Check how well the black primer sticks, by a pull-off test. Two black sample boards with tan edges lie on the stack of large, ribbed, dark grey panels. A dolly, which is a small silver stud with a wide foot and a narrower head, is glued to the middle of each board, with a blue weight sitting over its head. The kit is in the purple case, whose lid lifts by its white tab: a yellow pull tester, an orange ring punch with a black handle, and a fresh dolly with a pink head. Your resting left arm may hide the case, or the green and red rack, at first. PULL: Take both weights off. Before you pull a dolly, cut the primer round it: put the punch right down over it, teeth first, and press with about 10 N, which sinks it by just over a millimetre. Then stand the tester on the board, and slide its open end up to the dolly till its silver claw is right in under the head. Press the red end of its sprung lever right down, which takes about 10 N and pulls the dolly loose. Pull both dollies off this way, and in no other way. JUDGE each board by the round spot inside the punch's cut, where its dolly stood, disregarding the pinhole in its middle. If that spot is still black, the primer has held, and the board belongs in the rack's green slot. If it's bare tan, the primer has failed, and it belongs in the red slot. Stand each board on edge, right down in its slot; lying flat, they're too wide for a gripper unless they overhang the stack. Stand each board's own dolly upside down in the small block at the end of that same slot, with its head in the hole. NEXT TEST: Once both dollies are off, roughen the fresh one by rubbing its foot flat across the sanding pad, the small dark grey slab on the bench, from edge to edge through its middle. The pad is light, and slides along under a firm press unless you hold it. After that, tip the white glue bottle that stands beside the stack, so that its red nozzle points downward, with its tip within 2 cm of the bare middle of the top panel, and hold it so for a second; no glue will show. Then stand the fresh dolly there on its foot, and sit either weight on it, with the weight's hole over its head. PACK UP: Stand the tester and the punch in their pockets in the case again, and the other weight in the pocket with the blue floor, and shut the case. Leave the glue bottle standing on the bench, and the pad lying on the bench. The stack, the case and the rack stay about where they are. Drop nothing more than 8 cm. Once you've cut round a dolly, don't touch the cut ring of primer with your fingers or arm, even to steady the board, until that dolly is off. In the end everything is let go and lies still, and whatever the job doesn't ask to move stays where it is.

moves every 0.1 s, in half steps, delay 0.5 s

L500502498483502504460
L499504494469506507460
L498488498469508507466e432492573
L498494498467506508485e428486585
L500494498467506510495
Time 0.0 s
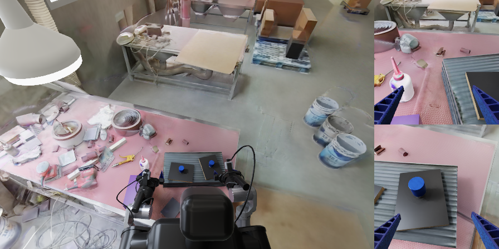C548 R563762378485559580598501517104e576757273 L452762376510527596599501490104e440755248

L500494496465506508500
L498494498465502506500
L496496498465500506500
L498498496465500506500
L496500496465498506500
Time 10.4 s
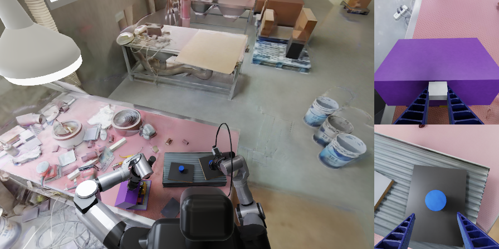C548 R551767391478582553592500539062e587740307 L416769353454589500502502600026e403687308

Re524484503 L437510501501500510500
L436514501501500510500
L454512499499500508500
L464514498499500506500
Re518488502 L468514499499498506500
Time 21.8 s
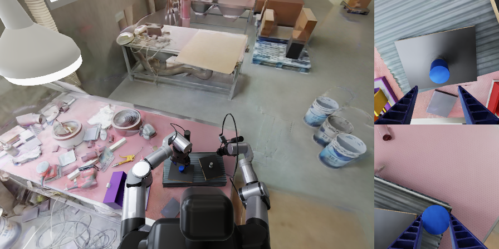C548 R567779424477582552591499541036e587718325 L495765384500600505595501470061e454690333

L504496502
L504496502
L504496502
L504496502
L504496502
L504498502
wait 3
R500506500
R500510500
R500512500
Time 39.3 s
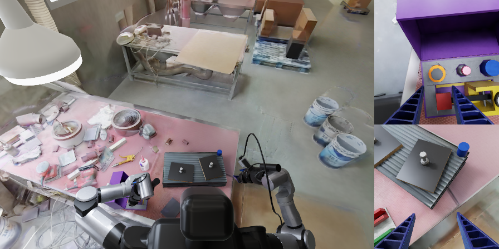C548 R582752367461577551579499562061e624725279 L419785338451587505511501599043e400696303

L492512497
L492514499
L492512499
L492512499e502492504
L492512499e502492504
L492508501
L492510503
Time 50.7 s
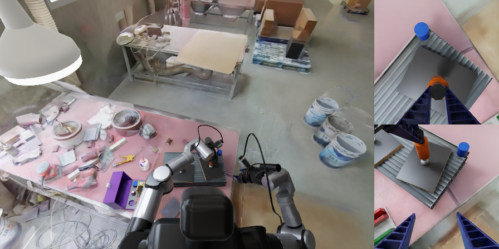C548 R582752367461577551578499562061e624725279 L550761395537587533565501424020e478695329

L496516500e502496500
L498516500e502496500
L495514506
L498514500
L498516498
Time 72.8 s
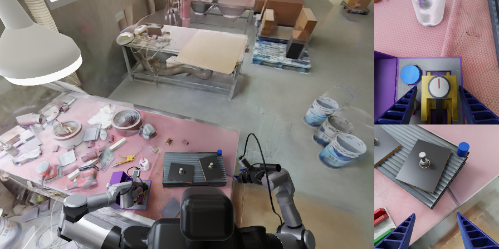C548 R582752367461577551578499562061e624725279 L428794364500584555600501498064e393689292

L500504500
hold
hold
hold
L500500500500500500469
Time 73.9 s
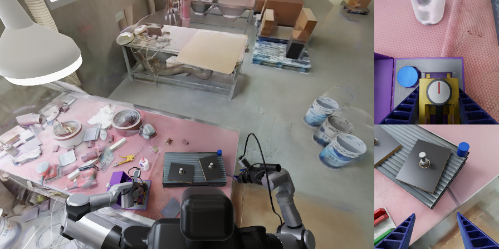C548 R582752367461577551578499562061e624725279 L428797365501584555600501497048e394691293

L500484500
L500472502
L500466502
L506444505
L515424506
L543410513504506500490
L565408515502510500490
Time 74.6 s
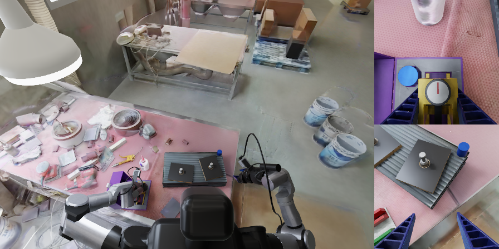C548 R582752367461577551578499562061e624725279 L428794364501584554600501498048e393689292

L580410519502514498490
L580414523504514500490
L588424520502512500490
L598432521502512498490
L588452520504512498490e525516547
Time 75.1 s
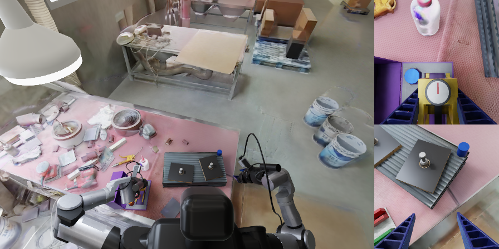C548 R582752367461577551578499562061e624725279 L435777365501585553600501495048e394681292

L574468518504510500490e525522545
L569478512500508500490
L545482511
L545488513502506500490
L559494514500506500490
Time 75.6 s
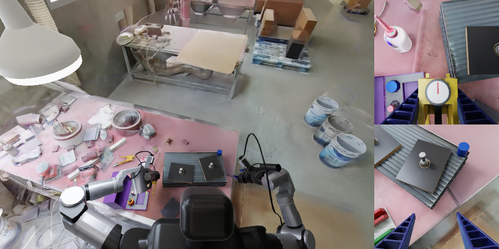C548 R582752367461577551578499562061e624725279 L457759370507584554599501485048e399679300

L573490514502508498490
L543490511
L545494511502504500490
L561496517500506500490
L575494516500508500490
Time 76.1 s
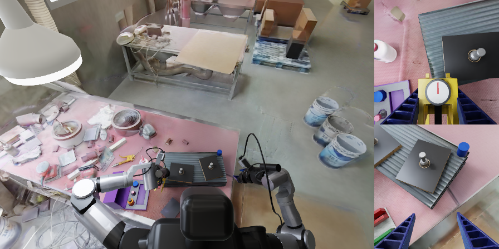C548 R582752367461577551578499562061e624725279 L472757372510584553598501479048e406682310

L541494511e532518524
L543496511502504500490e530520521
L559500513500506500490
L575496514500508498490
L543494513
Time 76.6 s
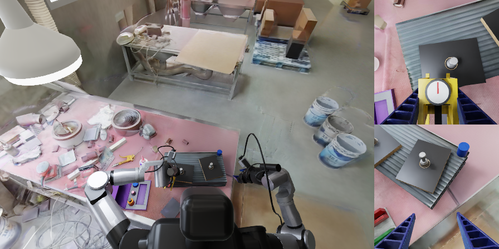C548 R582752367461577551578499562061e624725279 L487756375513584552596501474048e416685319

L543498511502504500490
L561502513502506500490
L573500514502508500490
L541498513
L543502511500504500490
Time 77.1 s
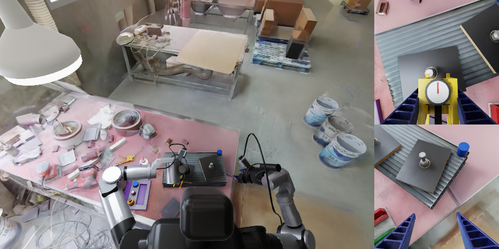C548 R582752367461577551578499562061e624725279 L500756377516584552595501469048e427689326

L559510514500506500490
L573510514502508498490e561526513
L541506511e538522506
L542512507498502500490
L555518512500506500490
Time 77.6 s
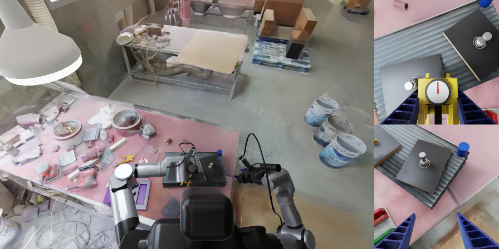C548 R582752367461577551578499562061e624725279 L513758380518584551594502465048e438691330

L565518511500508500490
L539512512
L533510510502502498490
L533512510
L532512505500504500490
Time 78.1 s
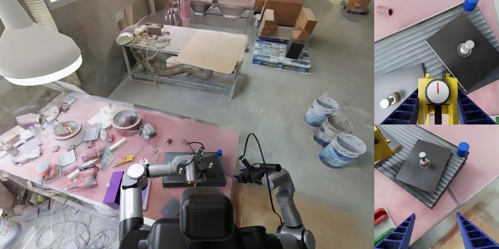C548 R582752367461577551578499562061e624725279 L529762382521584550591501459048e450695332

L523508507
L519504506
L520504504500502500490
L516502504
L516502504502502500490
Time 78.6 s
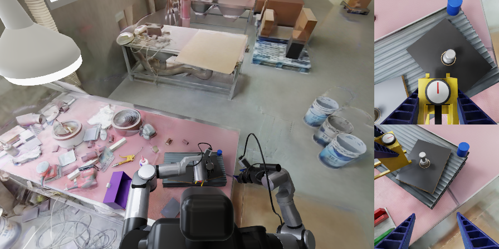C548 R582752367461577551578499562061e624725279 L538766384523584549590501456048e460698332

L516502504
L516502504
L510500503
L506496501
L504496502
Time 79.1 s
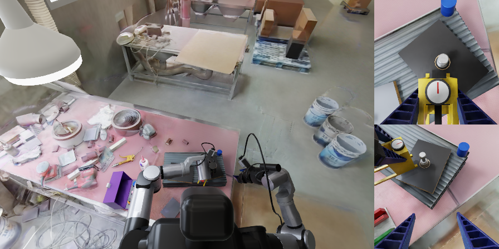C548 R582752367461577551578499562061e624725279 L542768385523584549589502455048e465699332

L502496502
L502496500
L504496500
L502496500
L502496500
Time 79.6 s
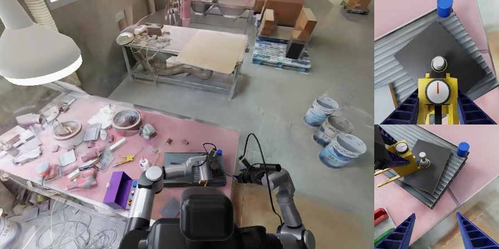C548 R582752367461577551578499562061e624725279 L544769385523584549589502455048e467700331

L502496500
L502496500
L502496502
L502496502
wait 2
L502504502500502498490
L504510502
L502514502
L502514500
L500516498
L498516498
L500514498
L500512500
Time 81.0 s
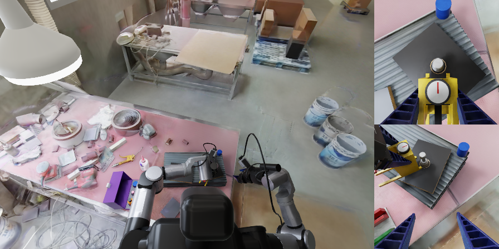C548 R582752367461577551578499562061e624725279 L544770386524584549589501454048e467700331

L500512498
L500500500
L500500500
hold
hold
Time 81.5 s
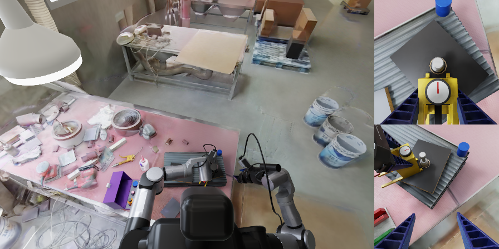C548 R582752367461577551578499562061e624725279 L544772386524584549589501454048e467702331

hold
L504502504
L505502509
L505500509
L505500511
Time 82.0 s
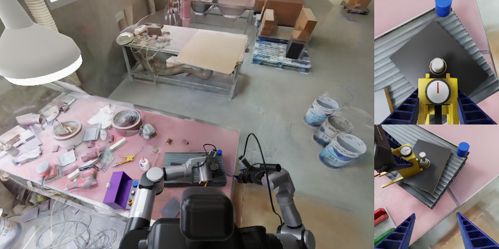C548 R582752367461577551578499562061e624725279 L545772386524584549589501454048e468702331

L505502513
L503502508
L505500509
L507500511
L505500511
L505500511
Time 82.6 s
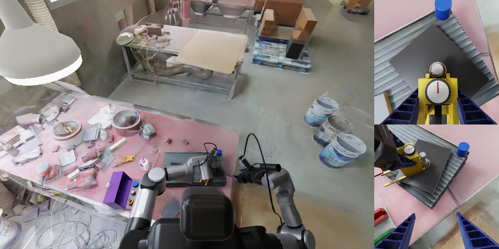C548 R582752367461577551578499562061e624725279 L546772388524584549589501454048e470702330

L505500513
L505500509
L505500509
L507500511
L505500511e512488497
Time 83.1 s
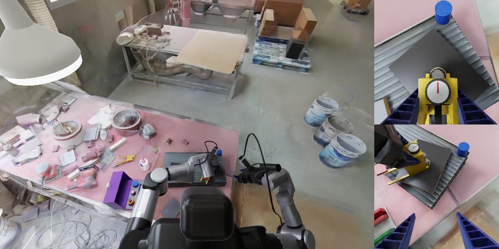C548 R582752367461577551578499562061e624725279 L547772391524584549589501454048e473702330

L505500511e514488498
L505500513
L505500511
L502500504
hold
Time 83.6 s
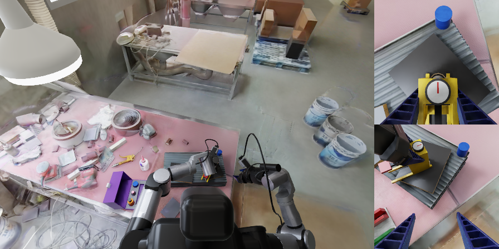C548 R582752367461577551578499562061e624725279 L549772393524584549589501454048e476701329

hold
hold
L500500500500502500514
L500500502500500500513
L500500500500500500509
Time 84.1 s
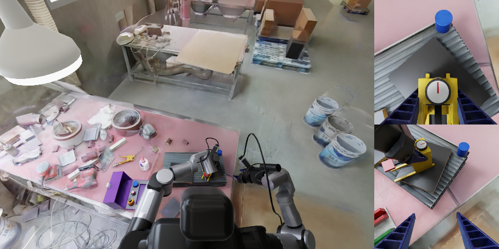C548 R582752367461577551578499562061e624725279 L549772395524584549589501454048e478700328

hold
hold
hold
L493490487
L485480472498500502500
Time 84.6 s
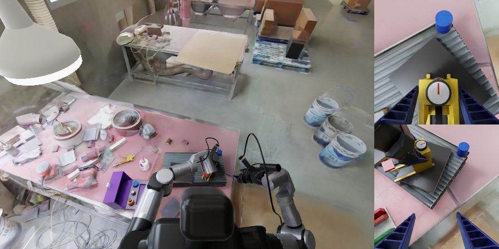C548 R582752367461577551578499562061e624725279 L549772395524584549589501454059e477700329

L479470455491502505500
L476466445487502507500
L482472458489500505500
L491484471492500503500
L492490481494500503500
L491492487494500503500
L493492487494502503500
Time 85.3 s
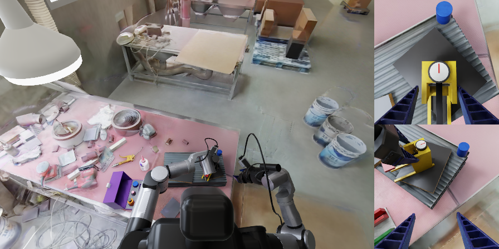C548 R582752367461577551578499562061e624725279 L544767387521587544589501454059e472697331

L493492489
L493492491496498502500
L495494487494500503500
L497496492
L498498496
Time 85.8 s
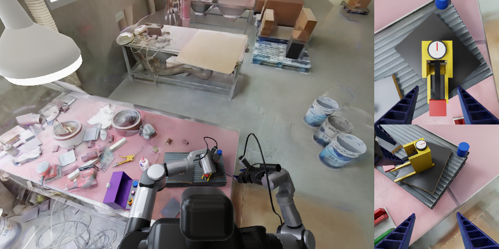C548 R582752367461577551578499562061e624725279 L542764381519591538588501453059e470693331

hold
hold
hold
hold
L494510485500498500460
